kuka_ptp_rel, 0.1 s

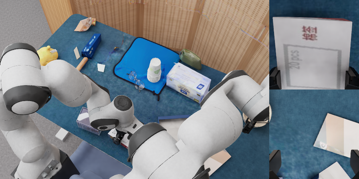R joints -7 0 -16 -119 -1 120 25, 505 -463 288, 0 -2 -100, -100 3 0, 85. L joints -21 5 -22 -158 3 162 2, 272 -15 48, -3 1 -100, -100 4 3, 66. Camera -118 -309 1319, 43 26 -86, 52 -86 0

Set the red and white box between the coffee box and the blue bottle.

L: PTP_REL {A1 -0.24, A2 0.95, A3 0.14, A4 -0.12, A5 1.07, A6 0.83, A7 -1.41}
L: GRIP(25.9)
